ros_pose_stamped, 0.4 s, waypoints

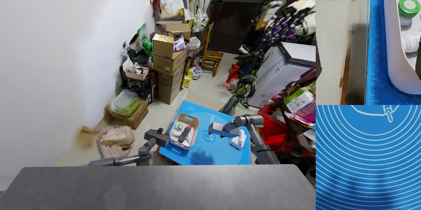R 438 -415 185, 24 -7 -97, -30 -95 -1, 74. L 469 -39 174, 67 -38 -63, -44 -90 7, 60. Base. Camera 84 1 912, 66 0 -75, -1 -100 -1
right_pose: {position: {x: 0.4378, y: -0.4154, z: 0.1850}, orientation: {x: 0.981, y: -0.149, z: 0.125, w: 0.016}}
right_gripper: {position: 0.0739}
left_pose: {position: {x: 0.4690, y: -0.0389, z: 0.1741}, orientation: {x: 0.884, y: -0.190, z: 0.408, w: 0.128}}
left_gripper: {position: 0.0597}
base: {forward: 0.0000, left: 0.0000, turn_left: 0.000}

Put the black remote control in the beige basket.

finished: true
